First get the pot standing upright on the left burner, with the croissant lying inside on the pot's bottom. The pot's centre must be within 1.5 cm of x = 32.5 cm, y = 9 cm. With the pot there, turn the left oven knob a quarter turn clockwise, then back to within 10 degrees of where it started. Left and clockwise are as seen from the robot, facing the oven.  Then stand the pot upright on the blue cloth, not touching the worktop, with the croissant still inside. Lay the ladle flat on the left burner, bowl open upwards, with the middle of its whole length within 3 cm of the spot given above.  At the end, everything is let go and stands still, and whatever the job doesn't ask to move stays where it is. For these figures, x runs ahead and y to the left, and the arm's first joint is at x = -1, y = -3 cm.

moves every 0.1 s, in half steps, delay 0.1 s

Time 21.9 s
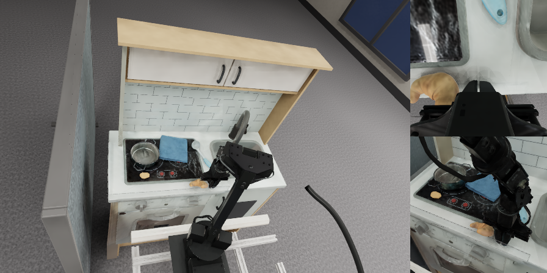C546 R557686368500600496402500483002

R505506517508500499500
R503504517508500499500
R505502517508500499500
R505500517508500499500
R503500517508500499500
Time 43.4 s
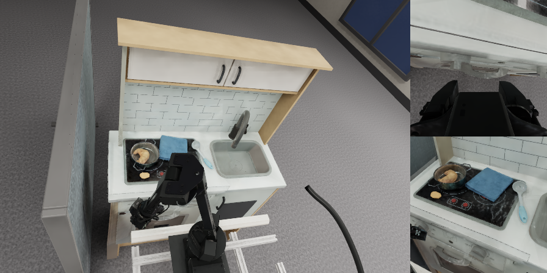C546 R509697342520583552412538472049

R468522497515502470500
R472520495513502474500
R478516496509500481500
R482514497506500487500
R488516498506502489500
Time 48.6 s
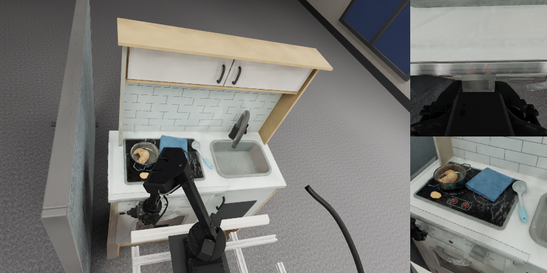C546 R502705346485587548402495478039

R497502504494500537490
R499502504494500537490
R497502506493500539490
R499502506493502539490
R499502506494502537490
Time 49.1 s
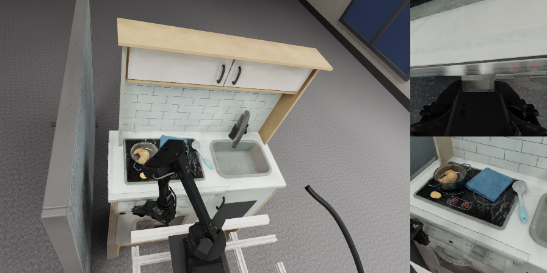C546 R501705346453579539412457481039

R499502506494502537490
R499502506494502537490
R499502506492502537490
R501502506496502524490
R501502508500504510490
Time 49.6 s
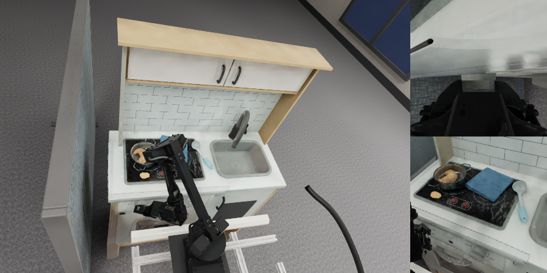C546 R501705346430564533429431485039

R499502504
R497502504
R497502506
R497502504
R497500504
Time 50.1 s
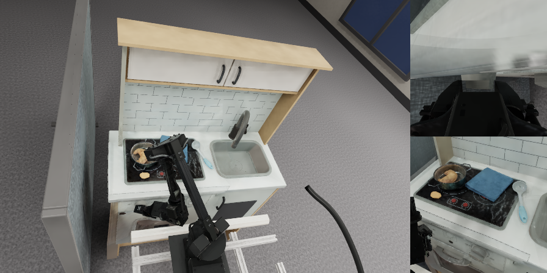C546 R501704346428561532433428485039

R497502504
R497502504
hold
R499502504507500485490
R501502504510500467490
R501502506511500457490
R498500502511498459490
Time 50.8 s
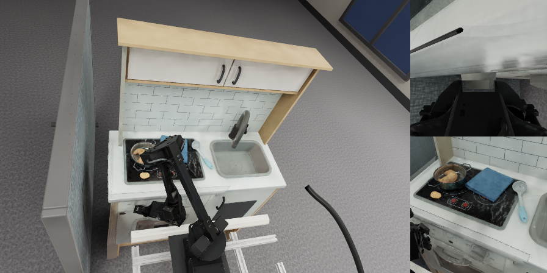C546 R501705346436568535424437483039

R497498504513498462490
R495498503513498460490
R497498504511498459490
R497498504511498461490
R497500504511498461490
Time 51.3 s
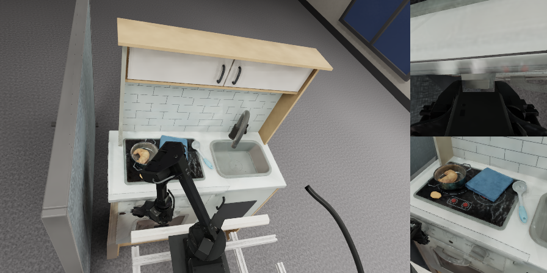C546 R502705346464583543407470478039

R497500504509498461490
R497498504509500461490
R497498506508500463490
R499500504506500463490
R500500502508502463490
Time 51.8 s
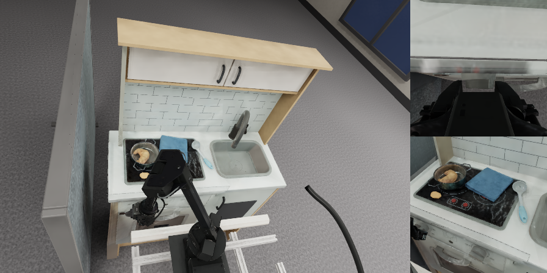C546 R502705346496586551403509477039

R499500504510502465490
R499502504512500464490
R501500504513502462490
R499500504511502461490
R499502504510500463490
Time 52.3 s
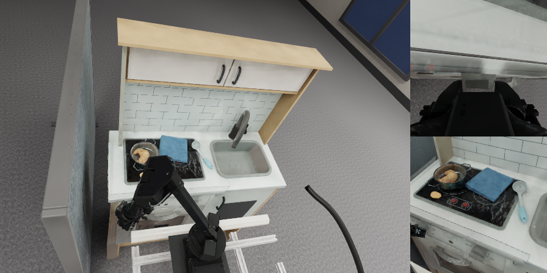C546 R503705346523579556411541479039

R499502504510500463490
R499500504512500464490
R499500504512500464490
R499502504508500479514
R500502502503500496512
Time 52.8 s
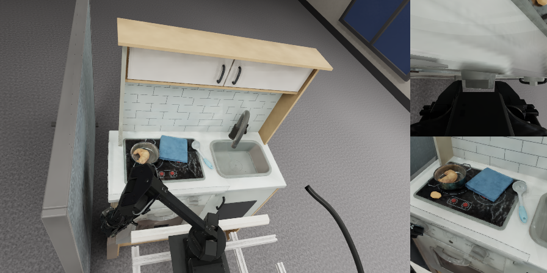C546 R503705346549560563433572484040

R498502502502502502509
hold
hold
R504498501
R504498501
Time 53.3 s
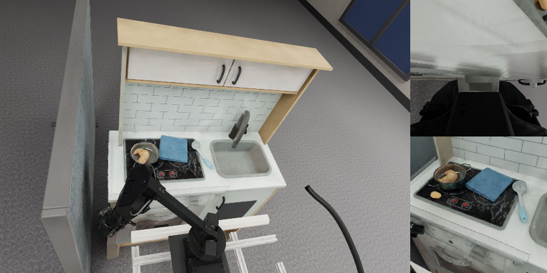C546 R502706347550559563433573485049

hold
R503496484
R503494470
R502482474493496515500
R501470484487492528500
R508470489483494538500
R511480494481494539500
R519484493480494537500
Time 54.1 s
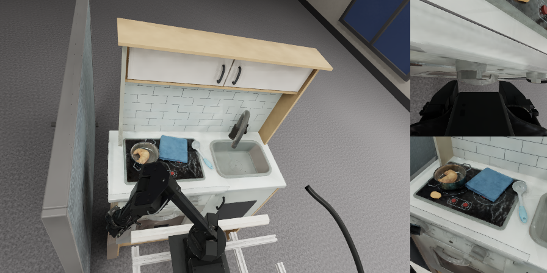C546 R503701343540568562424562480049

R519484493480496537500
R521482493480496537500
R523482494480496537500
R526482492480496535500
R522480492478496535500
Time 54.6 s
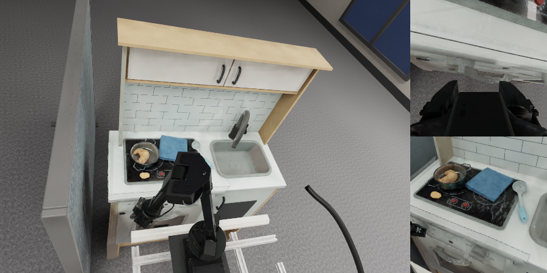C546 R508696343511584553411532467049

R520478489478496535500
R522476492478498535500
R520474491480498535500
R520472491480500535500
R521452497473504526500
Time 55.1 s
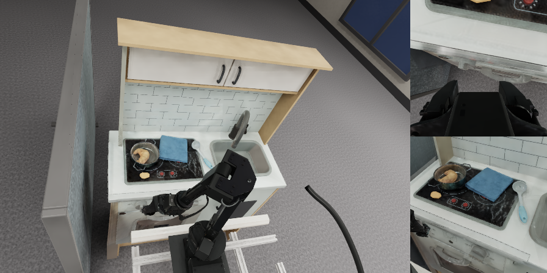C546 R511689343475589538410493458049

R521432508469508517500
R500422538478522512475
R486426558483534503475
R484450568485534495486
R486474569485528495500
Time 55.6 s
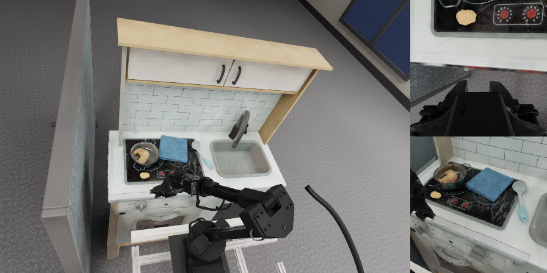C546 R513674349471593522406476475026

R491490551485522493500
R493500552483522493500
R492506558481524493500
R495510552483522493500
R496510550485522493500
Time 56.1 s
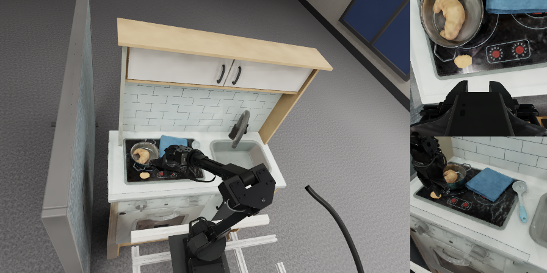C546 R510671365478596518403478498025

R493508552483524493500
R494508550485520495500
R498508526489512496500
R501510518489510496500
R499510520489510496500
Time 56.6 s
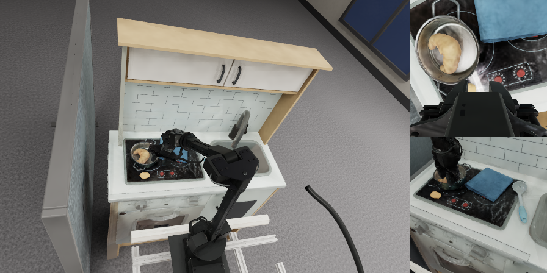C546 R508673376482598513403481515025

R498510522490512496500
R500510514490510496500
R500508510490506496500
R501506508490506496500
R501506508492506497500
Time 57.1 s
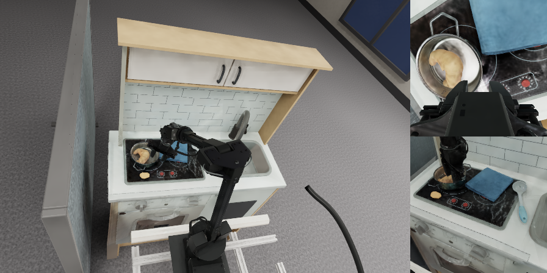C546 R507675382484598510404482523025

R501506508492506497500
R501506508490506496500
R502504502492504497500
hold
R503500494
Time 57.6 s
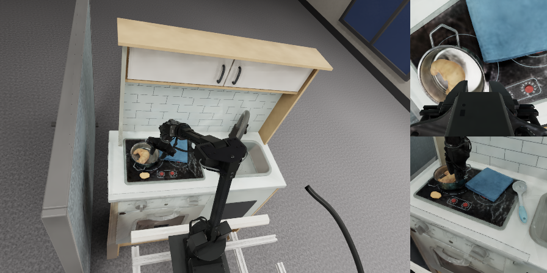C546 R507676384485599508405484527025

R503500494
R503500494
hold
hold
hold
